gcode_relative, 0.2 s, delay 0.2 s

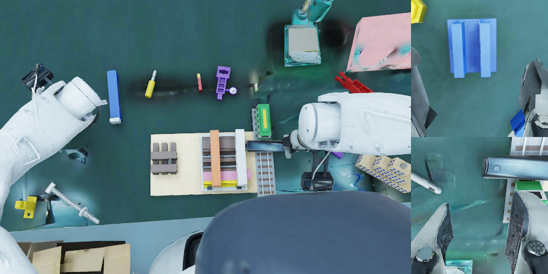R 366 -202 141, 1 0 -100, 4 100 0, 40. L 553 403 98, 37 34 -87, 69 -73 0, 65. Camera 170 52 1050, 26 -2 -97, -7 -100 0

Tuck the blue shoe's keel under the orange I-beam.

T1 G91 G1 X0.0 Y0.0 Z0.0 A0.0 B0.0 C0.0 S39.5
T2 G91 G1 X5.1 Y3.5 Z-9.9 A0.0 B0.0 C0.0 S65.9
